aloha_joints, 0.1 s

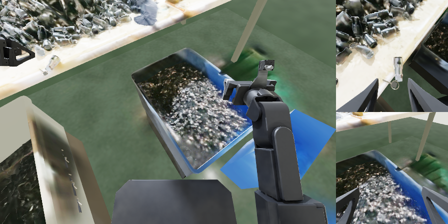R joints 2 5 -1 -112 -6 -1 43, 557 -220 -7, 93 3 -38, 2 -100 -3, 99. L joints 17 -58 -3 91 61 -13 -60, 592 453 85, 69 -17 -70, -26 -97 -1, 45. Torso joints 140. Base. Camera 220 24 381, 50 0 -87, 0 -100 -1
[0.302, -1.006, -0.052, 1.580, 1.062, -0.219, -1.044, 0.45, 0.027, 0.084, -0.010, -1.956, -0.112, -0.016, 0.743, 0.99, 0.140, 0.000, 0.000, 0.000]

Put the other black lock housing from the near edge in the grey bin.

[0.302, -0.999, -0.059, 1.580, 1.062, -0.219, -1.045, 0.46, 0.027, 0.084, -0.010, -1.956, -0.112, -0.016, 0.743, 1.00, 0.140, 0.000, 0.000, 0.000]
